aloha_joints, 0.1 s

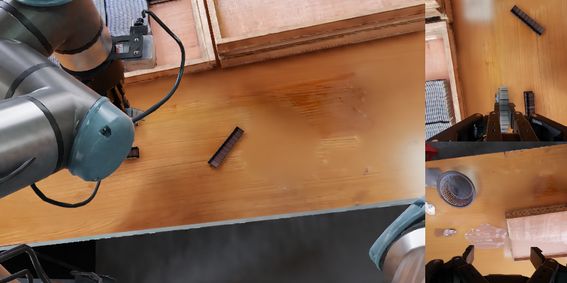R joints 46 -127 112 -96 -70 -41, 374 -361 412, 48 1 -88, -2 100 0, 88. L joints 55 -99 140 -131 -90 -128, 347 229 59, -1 0 -100, -100 -6 1, 17. Camera 7 5 713, 39 10 -91, 4 -100 -9
[0.956, -1.724, 2.442, -2.289, -1.571, -2.238, 0.19, 0.802, -2.222, 1.947, -1.668, -1.228, -0.721, 1.00]

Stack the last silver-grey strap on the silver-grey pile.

[1.025, -1.733, 2.449, -2.287, -1.571, -2.250, 0.08, 0.802, -2.222, 1.947, -1.668, -1.228, -0.721, 1.00]
